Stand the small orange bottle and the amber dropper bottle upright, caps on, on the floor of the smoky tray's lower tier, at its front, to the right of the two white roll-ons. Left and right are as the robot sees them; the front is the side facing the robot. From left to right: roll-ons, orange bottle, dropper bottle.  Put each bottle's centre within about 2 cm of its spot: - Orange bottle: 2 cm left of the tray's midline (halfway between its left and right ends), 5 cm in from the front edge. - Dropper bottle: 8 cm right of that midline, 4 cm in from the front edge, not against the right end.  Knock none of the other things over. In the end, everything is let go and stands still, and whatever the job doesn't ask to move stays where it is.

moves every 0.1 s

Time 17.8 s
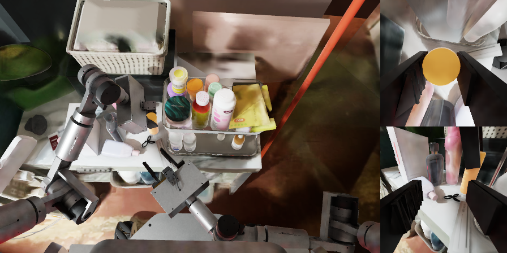C568 R472710312437522575576499565055e591686253 L471708338535594504511500401033e419676283

L496486441500516500490e489511478
L495489449500514500490e491508482
L497493468500510499490e494505488
L499498488500504500490e498502496
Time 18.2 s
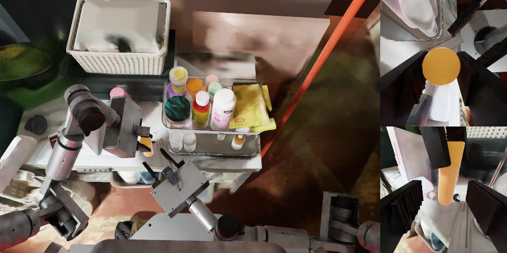C568 R472710312437522575576499565055e591686253 L468704320535594497493500400033e416679276

hold
hold
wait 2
R495504508
R490507515
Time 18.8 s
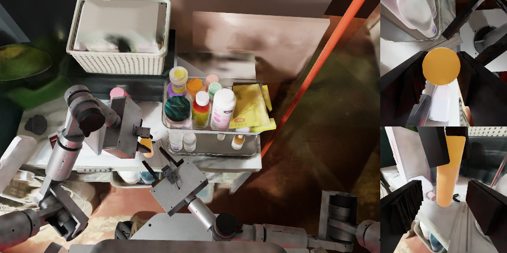C568 R471711314437522575576499565055e589685254 L469704320535594497492500400033e416679276

R488507518
R487506518
R487504516
R488503514
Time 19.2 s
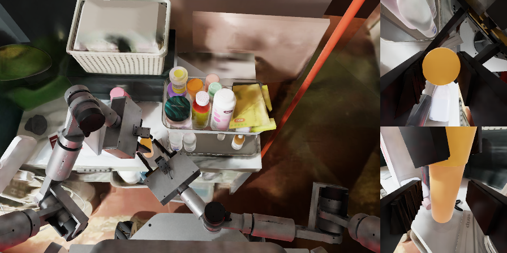C568 R466714321437522575576499565055e584684259 L469704320535594497492500400033e416679276

R494501507
hold
hold
hold
R500500500500500501493
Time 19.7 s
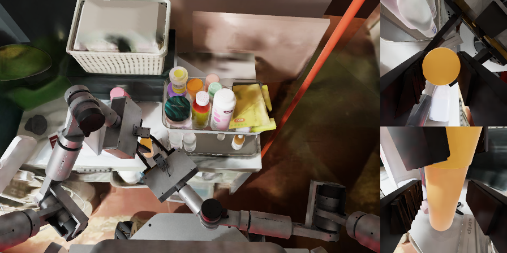C568 R465714323437522575576499564052e582683260 L469704320535594497492500400033e416679276

R500500500500500500493
R500500500500500500485
R500500500500500500485
R500500500500500500485
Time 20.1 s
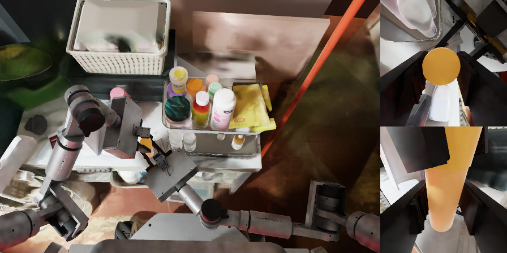C568 R465714323437521575576500564033e582683260 L469704320535594497492500400033e416679276

R500500500500500500485
R500500500500500500485
R500500500501500500485
R500500500501500499493
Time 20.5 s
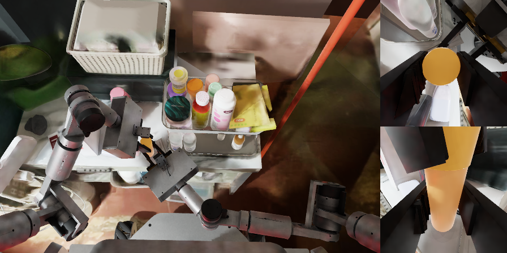C568 R465714323437521575577500564029e582683260 L469704320535594498492500400033e416679276

R500500500500500499493
R500500500500500499493
hold
hold
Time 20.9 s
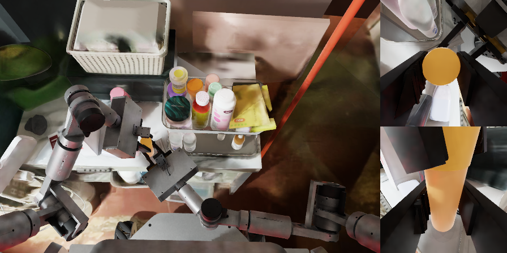C568 R465714323438522575577501564029e582683260 L469704320535594498492500400033e416679276

hold
L500500500500500500515
L500500500500500500515
L500500500500500500510
hold
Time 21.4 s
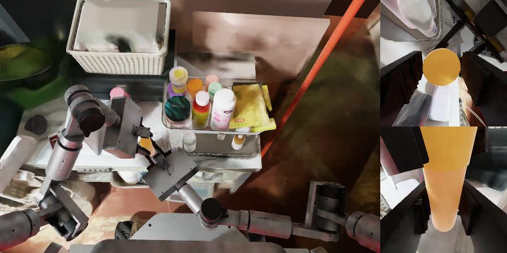C568 R465714323438522575577499564028e582683260 L468704320534594497492500400047e416679276

hold
hold
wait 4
L499491501503501500500e501500501
L497471501511503499500e502498502
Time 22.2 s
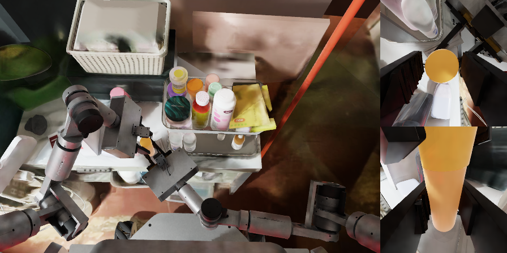C568 R465714323438522575577499564028e582683260 L468700320535594501491505401047e416679276

L496458500516504498500e502498503
L496467498513503498500e502498503
L499486499505501499500e501499501
L500497500
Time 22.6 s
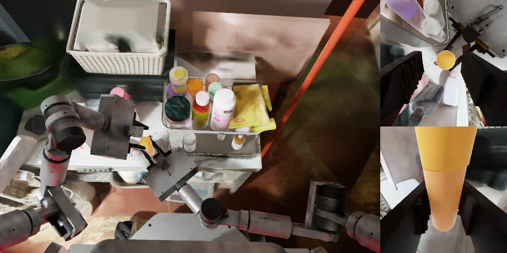C568 R465714323438522575577499564028e582683260 L467690320537592513488519403047e417678277

hold
hold
hold
R508500497
R516500493500502500490
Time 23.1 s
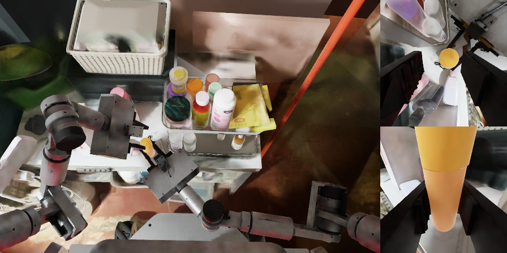C568 R467714321438522575577500564028e584684258 L467690320537592513488519403047e417678277

R528501490500504500490
R536500488500505500490
R546502492500513500490
R552502496500520500490
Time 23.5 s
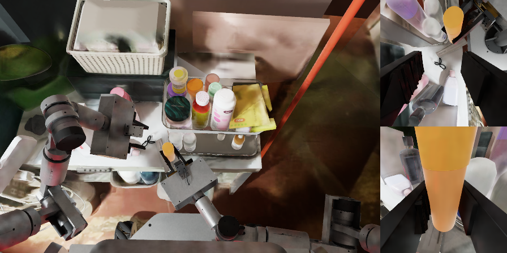C568 R485714319451521585586499550028e592686250 L467690320537592513488519403047e417678277

R552502497499521500490
R549501499499519500490
R545502501500516500490
R540502502500513500490
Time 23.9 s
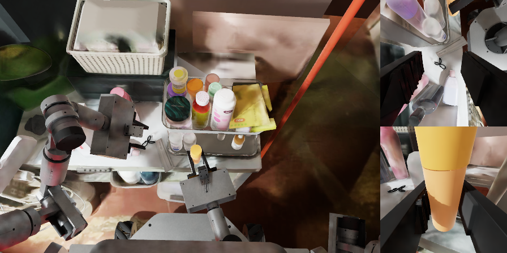C568 R505714317475521595597499526028e594686239 L467690320537592513488519403047e417678277

R529501502500508499490
R520501502500505500490
R510501501500503500490
R502500500
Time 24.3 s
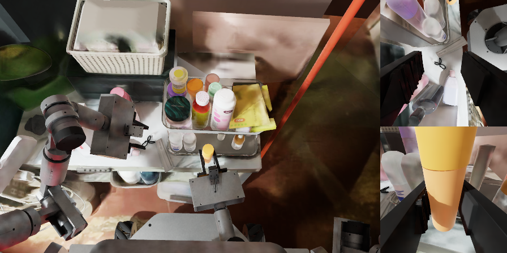C568 R513714318482521596598499518028e595686237 L467690320537592513488519403047e417678277

hold
hold
R501500509500503500490
R501500517500505500490
R501499524500507500490
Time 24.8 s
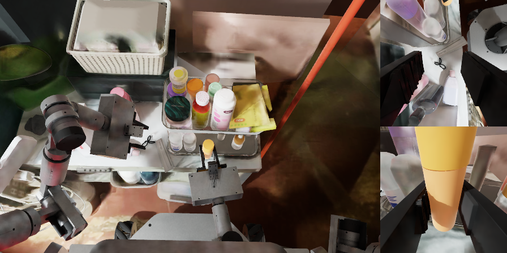C568 R513714323487521597599499513028e592685239 L467690320537592513488519403047e417678277

R502499530500509500490
R500503526500508500490e480499526
R499507521500505500490e485498528
R498509514
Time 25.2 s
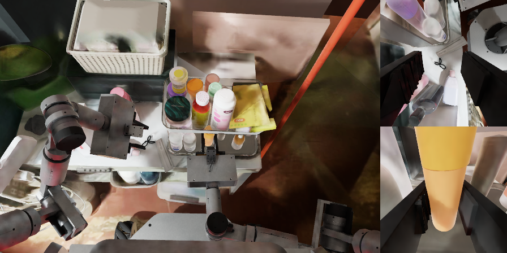C568 R515717334498522598600499502028e585685248 L467690320537592513488519403047e417678277

R500513507
R500511503
R499508501
R499504500e498500508
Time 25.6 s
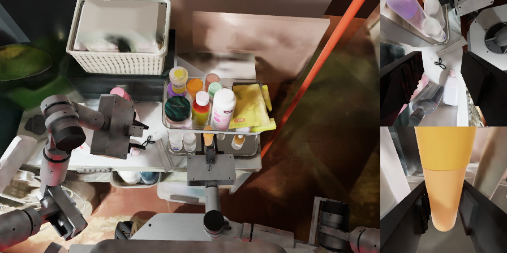C568 R515720335498521598600499502028e583685249 L467690320537592513488519403047e417678277

Re500500508
hold
hold
hold
